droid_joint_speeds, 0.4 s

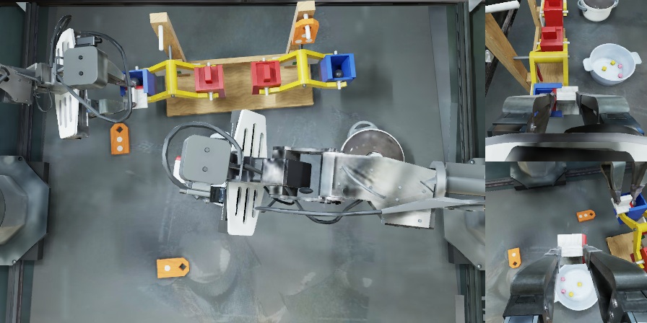R joints -6 3 7 -1 29 2, 54 67 254, 8 76 -64, 99 -11 0, 23. L joints 49 -21 43 136 -44 -109, 181 181 181, 6 -68 -73, -100 -7 -2, 23. Camera -2 -9 857, 12 1 -99, 1 -100 -1

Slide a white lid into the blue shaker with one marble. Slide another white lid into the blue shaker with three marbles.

[0.00, 0.00, 0.00, 0.00, 0.00, 0.00, 1.00, 0.08, 0.05, -0.02, -0.08, -0.01, 0.12, 1.00]
